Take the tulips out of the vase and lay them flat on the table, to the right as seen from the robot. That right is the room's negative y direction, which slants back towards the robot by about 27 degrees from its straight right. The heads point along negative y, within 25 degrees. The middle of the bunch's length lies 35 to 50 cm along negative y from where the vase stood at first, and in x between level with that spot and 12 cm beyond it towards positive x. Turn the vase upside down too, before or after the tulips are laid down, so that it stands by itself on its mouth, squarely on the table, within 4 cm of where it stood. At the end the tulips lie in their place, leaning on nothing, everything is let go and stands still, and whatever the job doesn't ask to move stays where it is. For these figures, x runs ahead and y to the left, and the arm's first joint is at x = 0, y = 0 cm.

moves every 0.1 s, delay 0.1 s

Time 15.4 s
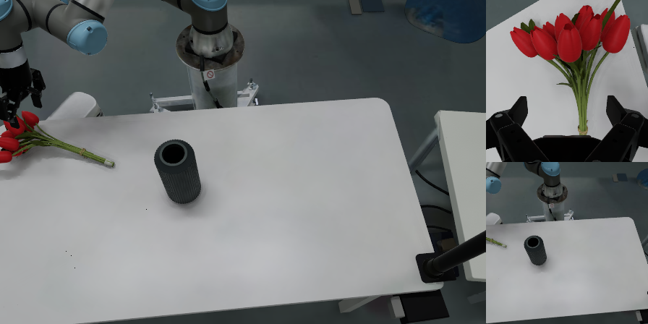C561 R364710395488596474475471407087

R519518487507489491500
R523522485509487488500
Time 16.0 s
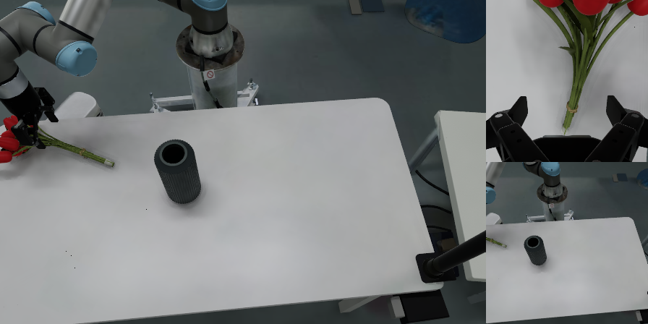C561 R379721387516598492496492400087

R545521486511481478500
R547519486511481477500
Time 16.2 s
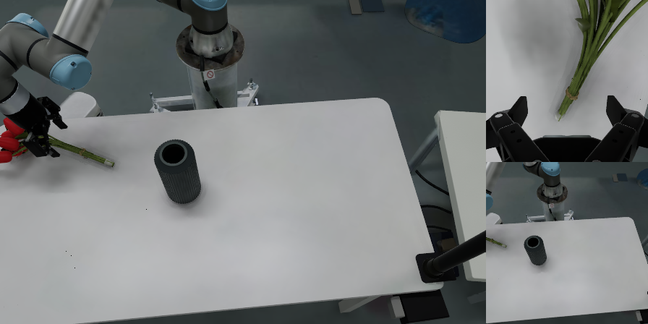C561 R387725385530595501507499400087

R549515487510482475500
R550511487509484474500
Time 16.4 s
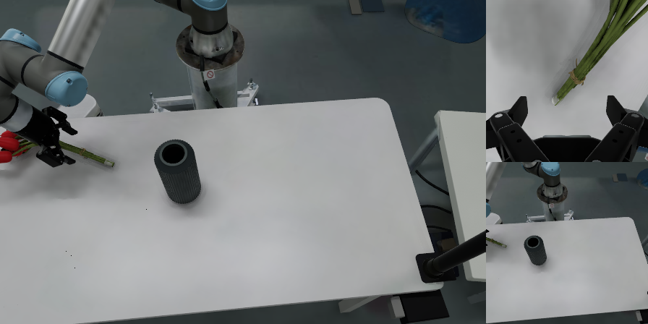C561 R395728383543589512519504402087

R551506488509486473500
R550503488509487473500
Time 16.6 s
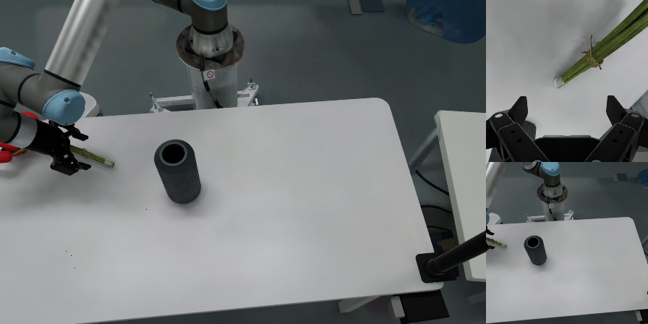C561 R405729381556580521529505404087

R549499487509489473500
R547496485508491473500
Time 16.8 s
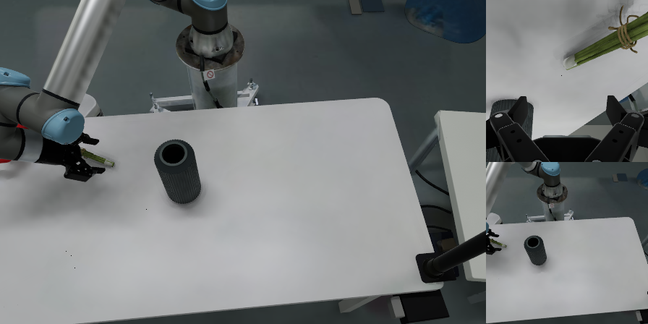C561 R414729379567568531537506407087

R545493484508493474500
R543492483507495475500
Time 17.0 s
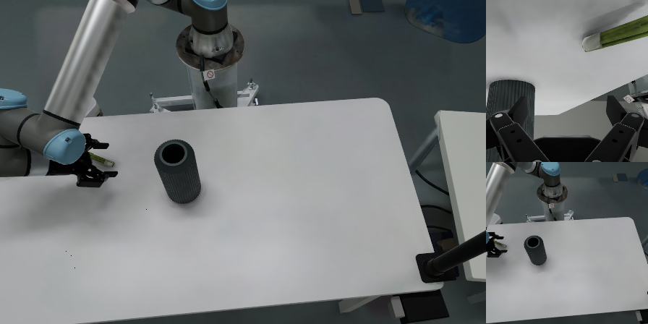C561 R422727376576554537542504409087

R540491482507497477500
R537491481507500478500
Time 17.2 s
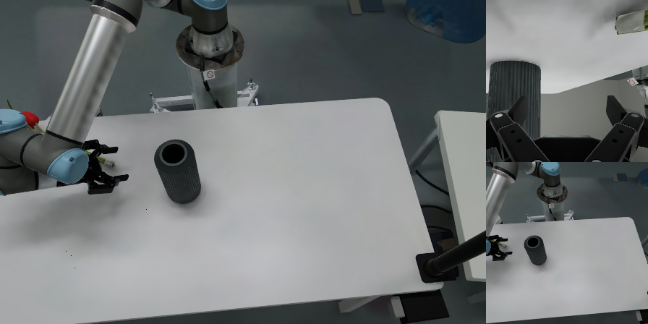C561 R430726373582540541544501410087

R533491480507501480500
R530493480507502482500
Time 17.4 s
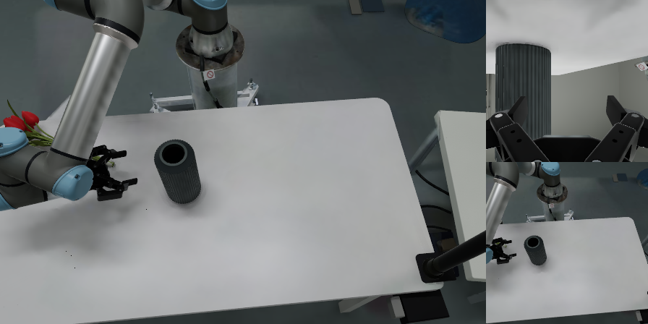C561 R436724370586527542544500410087

R527493480506502485500
R525495481506503487500
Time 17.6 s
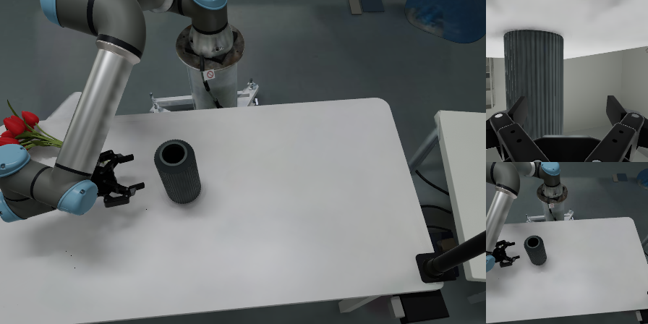C561 R441722366589516542543499410087

R521496483505503489500
R517498485504503491500
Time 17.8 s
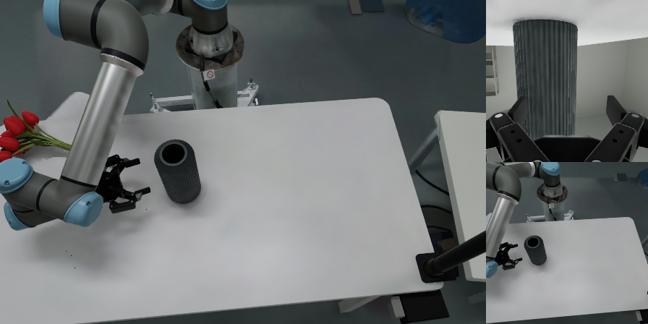C561 R445721363591508541541500409087

R513498488503503493500
R510500491503502495500
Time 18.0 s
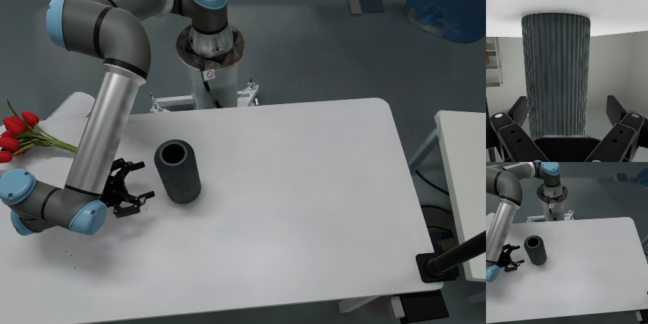C561 R448721361592503539539500408087

R507500495502502497500
R503501497
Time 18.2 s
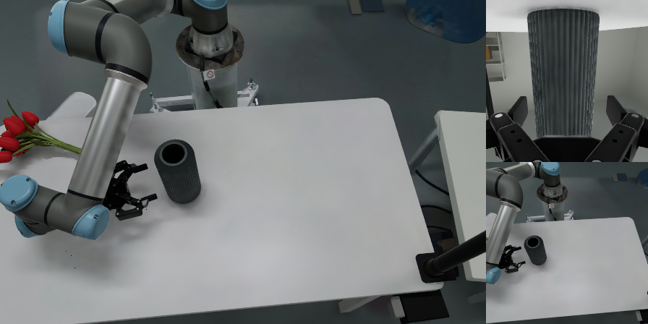C561 R449720359592500538538500408087

hold
hold
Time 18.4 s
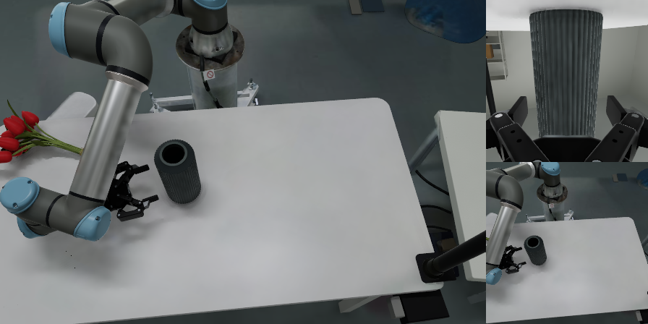C561 R449720359593500538538500407087

hold
hold
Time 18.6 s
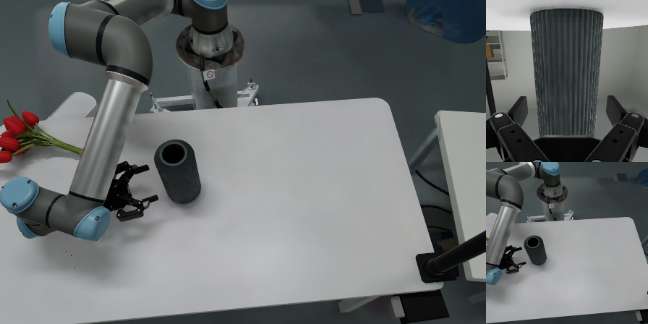C561 R449720359593500538538500407087

R505501502
R510500504
R514499505
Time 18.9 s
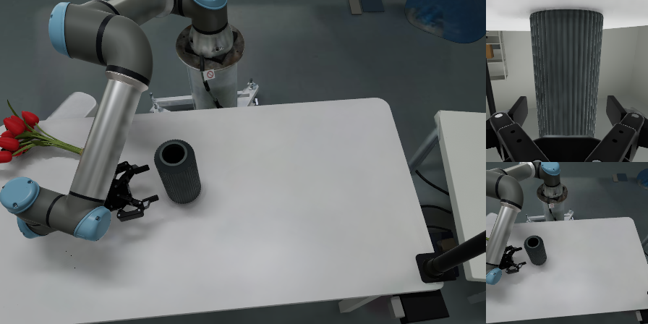C561 R451721360593500538538501407087

R514497504
R514499505
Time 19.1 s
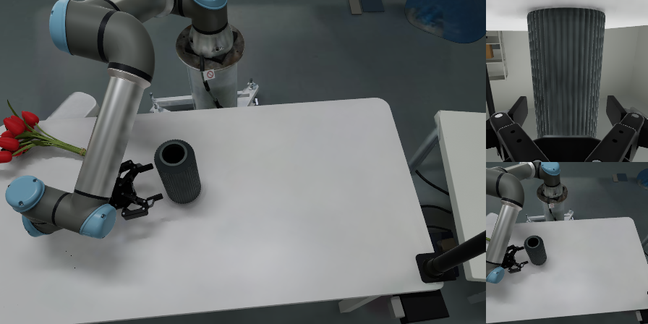C561 R453721361593500538538500407087

R514499505
R513499505
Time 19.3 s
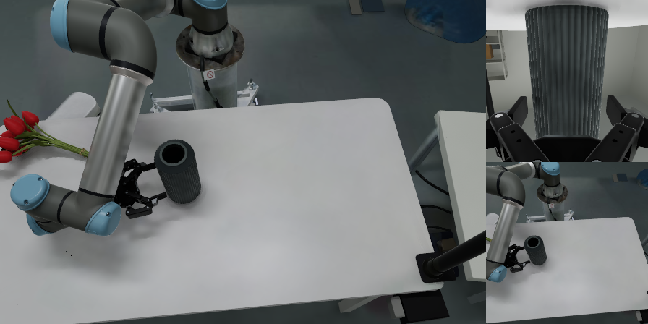C561 R456721362593500538538500407087

R512498504
R509498503
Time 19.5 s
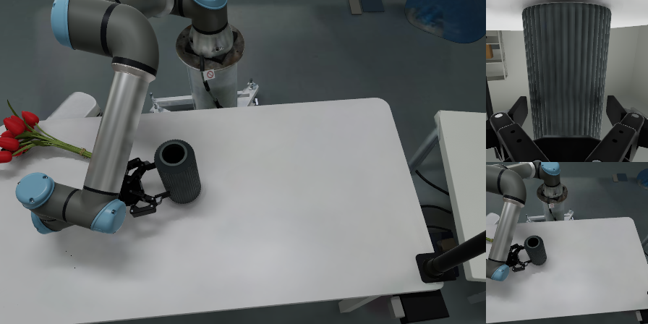C561 R458721363593500538538500407087

R508499503
R507499503
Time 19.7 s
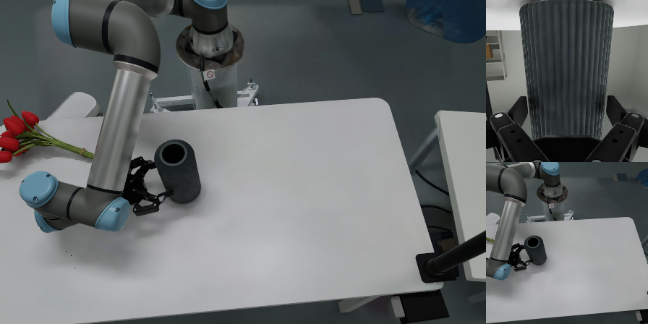C561 R459721363593500538538500407087

R507499503
R506498502
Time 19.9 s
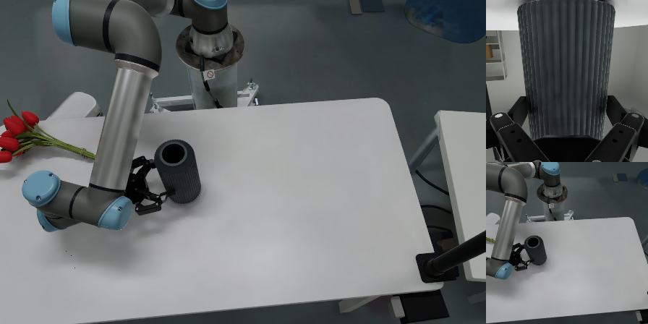C561 R460721364593500538538500407087

R505499501
R504499501
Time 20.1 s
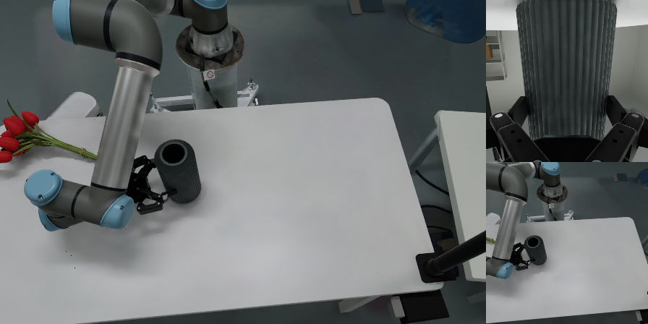C561 R461721364593500538538500407087

R503499501
R503499501
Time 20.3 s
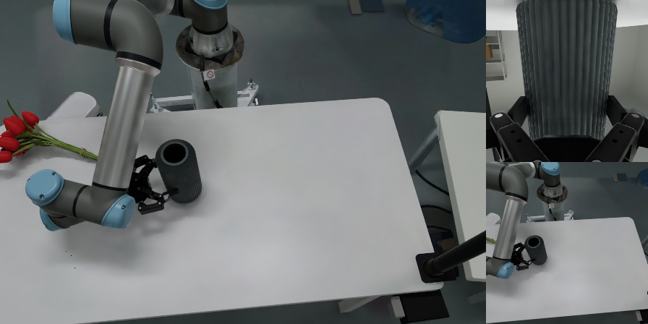C561 R461721364593500537537500407087

R502499501
hold
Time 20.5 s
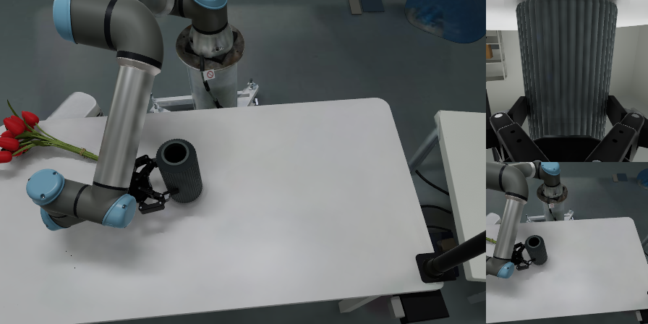C561 R462721364593500537537500407087

R501499500500500500460
R501499500500500500460
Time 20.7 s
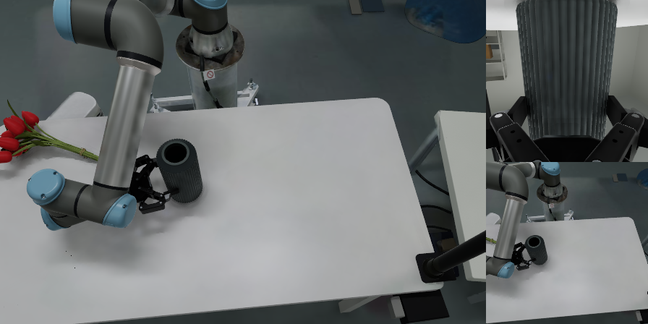C561 R462721364593500537537500407087

R501499500500500500460
hold
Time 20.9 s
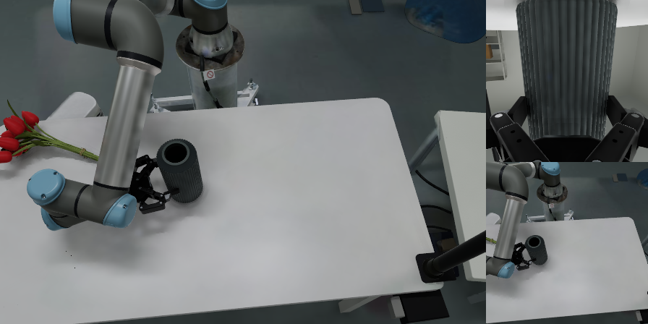C561 R462720364593500537537500407087

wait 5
R500497500
R500495500
R500490500
R500488500
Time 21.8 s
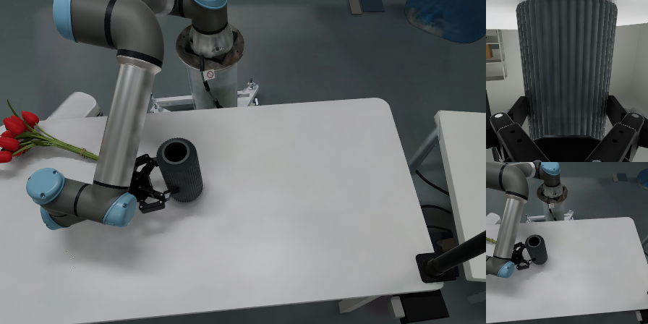C561 R462719364593500537537500407087

R500487500
R500489499
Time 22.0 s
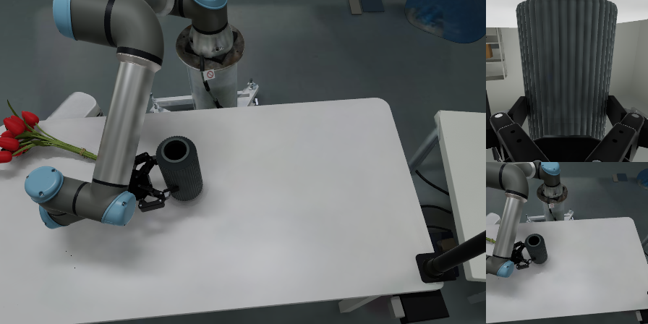C561 R462717364593500537537501407087

R500493499
R500497499
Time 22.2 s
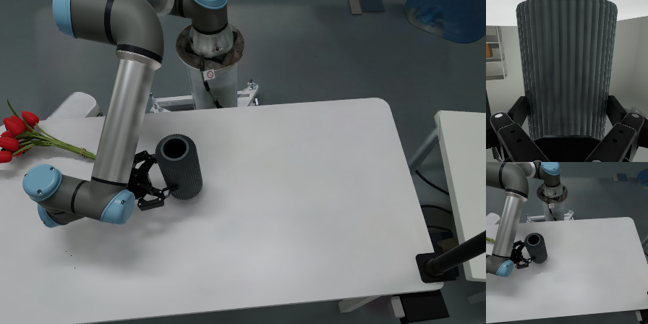C561 R462715364593500537537500407087

hold
hold
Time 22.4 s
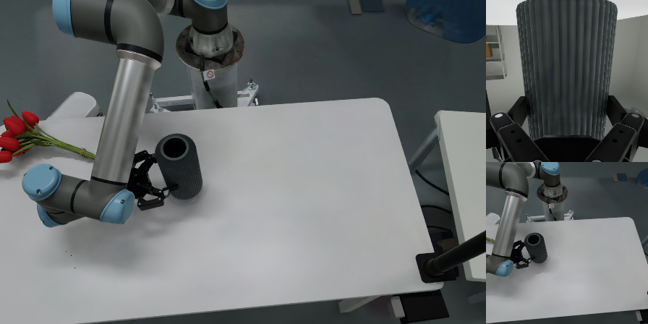C561 R462715364593500537537500407087

hold
R500500500508500503490
R500500500517500506490
R500500500532500512490
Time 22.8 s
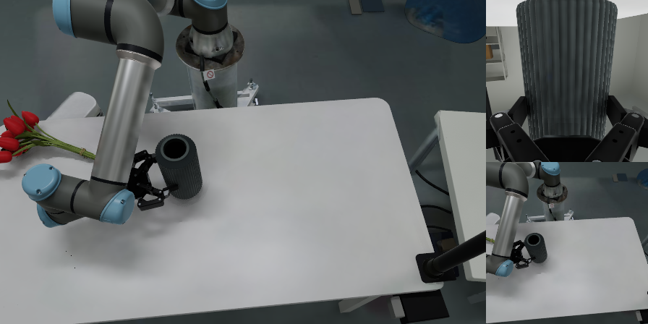C561 R462715364593500537537510408087

R499500500540499516490
R500501500552499520490
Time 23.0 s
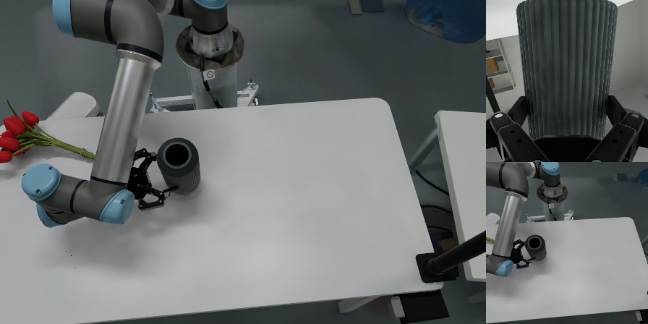C561 R462715364593500538535535413087

R500501500556500522490
R500502500561500523490
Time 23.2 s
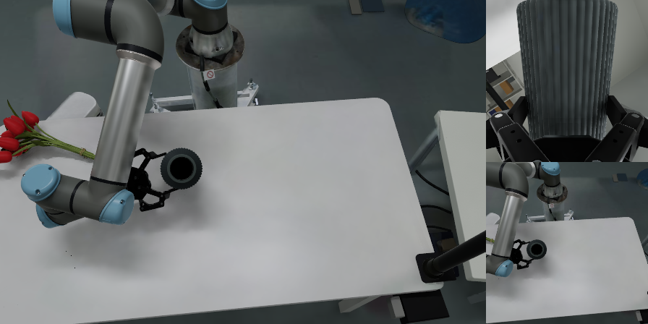C561 R462714364592500538529566431087

R500502501560500524490
R499501501561500523490
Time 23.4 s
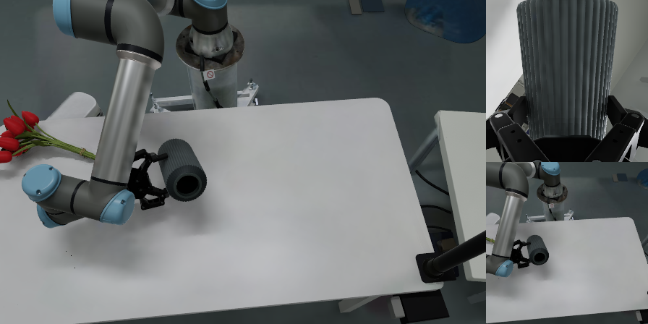C561 R462714364592500538516591461087

R500502501560500524490
R500500500561500523490
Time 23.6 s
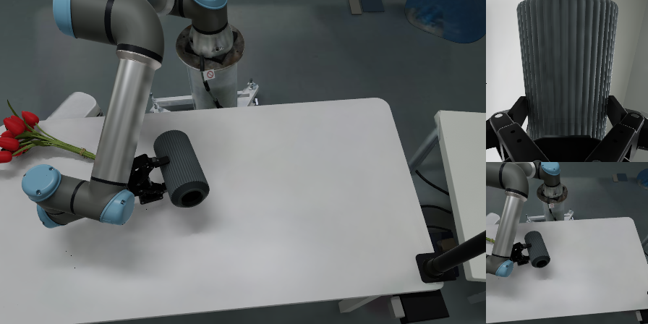C561 R462715364593500538501600498087

R499501500560500524490
R500501500561500523490
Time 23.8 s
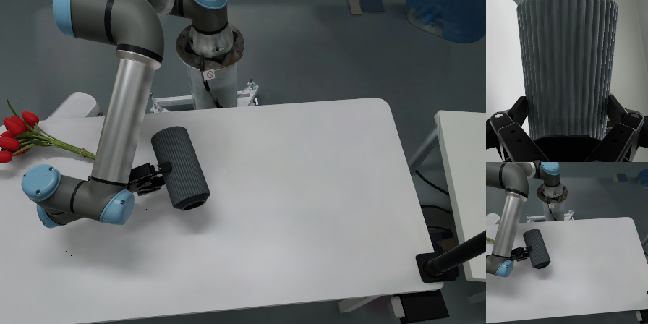C561 R462714364592500538486593535087

R500502500560500524490
R500501501558500522490
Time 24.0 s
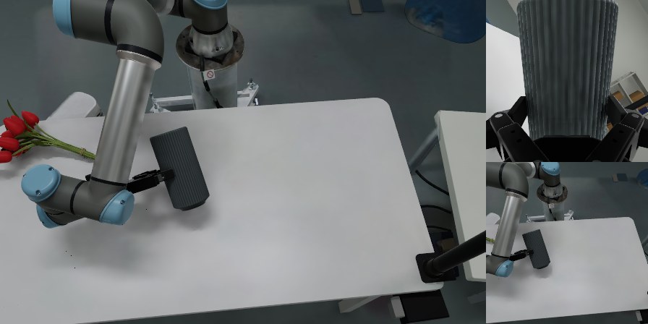C561 R462715364593500538473570566087

R499501500556500522490
R500500501545500517490
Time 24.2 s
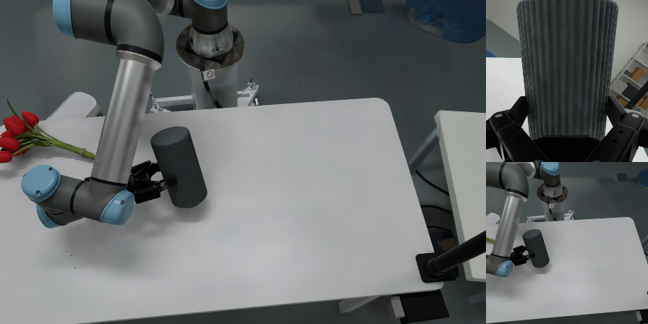C561 R462715364592500538465538585087

R500501500536500514490
R500501500521500508490
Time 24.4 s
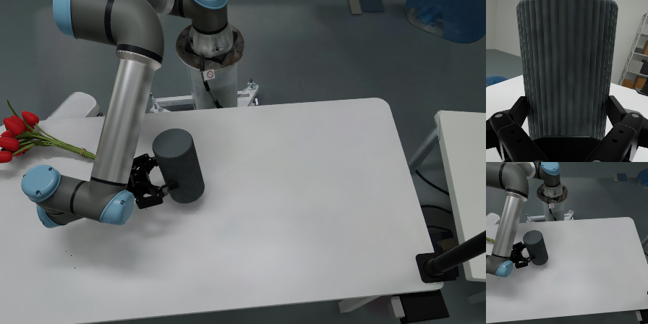C561 R462715364592500538462513592087

R500501500514500506490
R500501500506500502490
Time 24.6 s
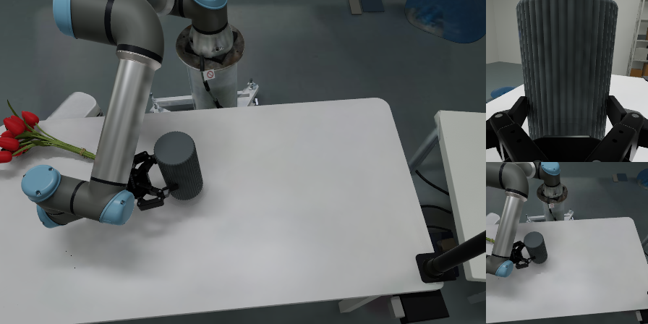C561 R462715364592500538462502592087

hold
hold
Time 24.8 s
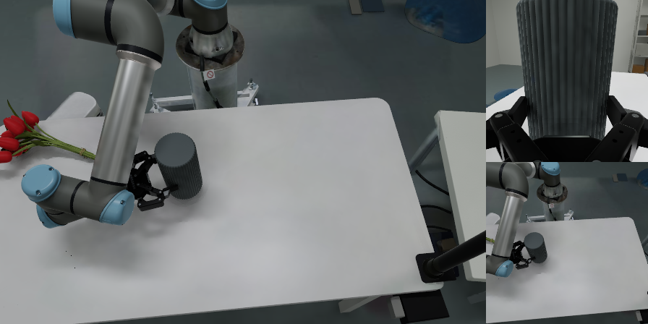C561 R462714364592500538462500592087

hold
hold
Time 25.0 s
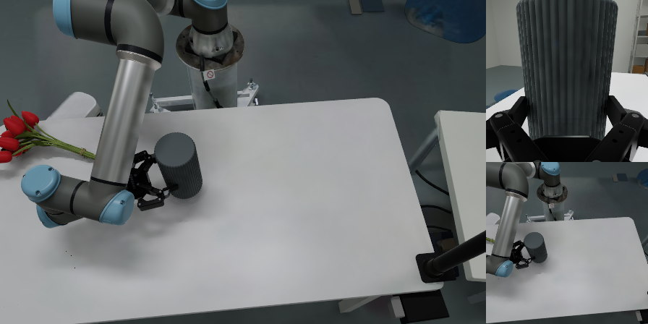C561 R462715364592500538462500592087

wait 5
R500501500
R500502500
R500503500
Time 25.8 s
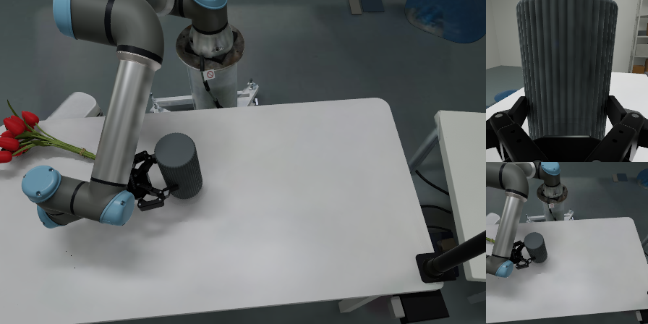C561 R462715364592499538462500592087

R500503500
R500503501
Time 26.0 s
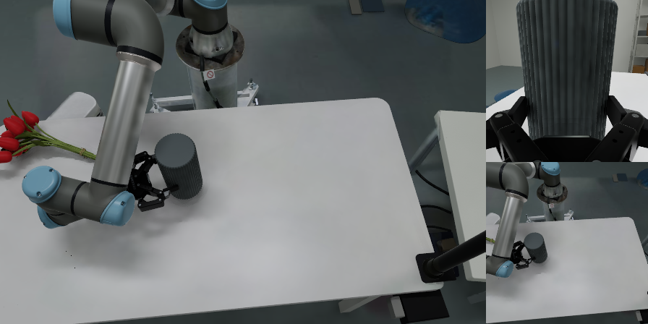C561 R462716364592500538462500592087

R500503501
R500503501
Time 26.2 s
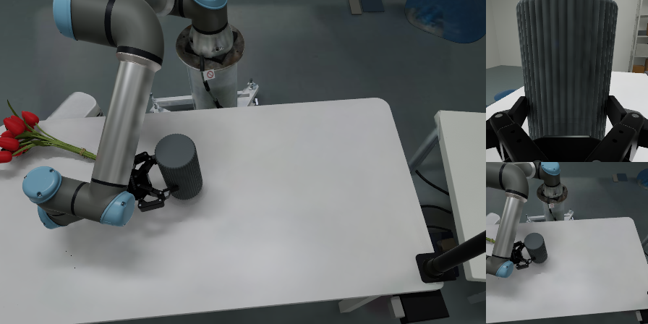C561 R462716364592500538462500592087

R499503500
R499503500
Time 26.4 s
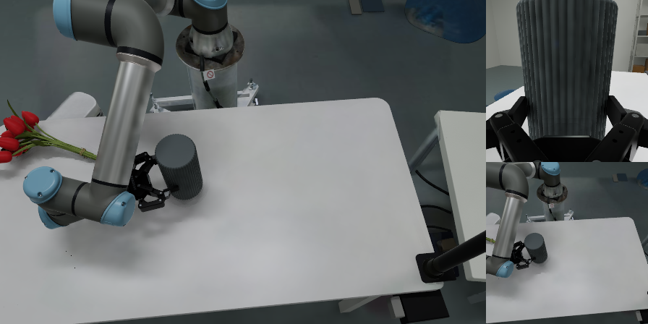C561 R462717364592500538462500592087

R500503500
R500503500
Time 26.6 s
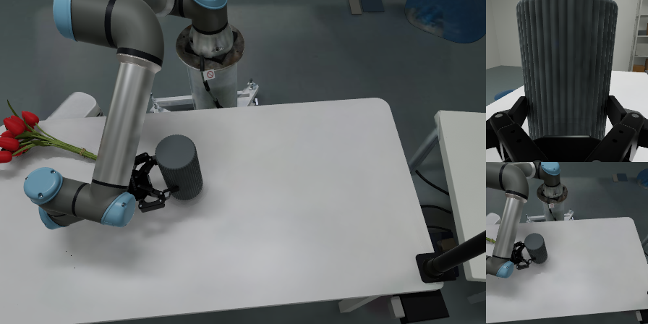C561 R462717364592499538462499592087

R500503500
R500503501
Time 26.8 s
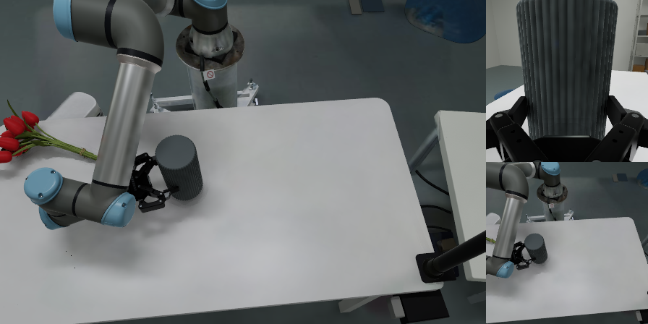C561 R462718364592500538462500592087

R500503501
R500503501
